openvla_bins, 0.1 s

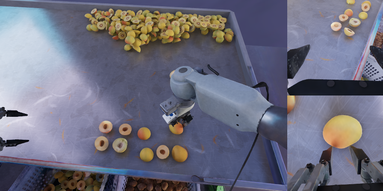R 164 123 855, 12 54 83, -54 -67 51, 31. L -379 105 645, 77 9 63, 38 74 -56, 100. Camera 772, 0 -61 -80

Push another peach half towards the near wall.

116 134 124 128 128 128 76 129 128 129 128 128 128 255
